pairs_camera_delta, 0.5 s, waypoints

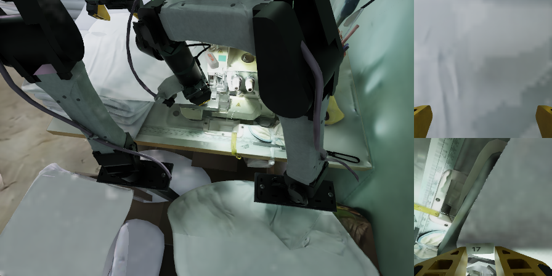R -17 -121 549, 28 33 90, -37 -83 42, 21. L -248 -359 564, 4 8 100, 100 -1 -4, 84. Camera 581, -4 -41 -91

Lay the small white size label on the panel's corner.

R: position x=+0 y=+0 z=+0 grip=+5 | L: position x=+0 y=+0 z=+0 rotation rx=+0.0 ry=+0.0 rz=+0.1
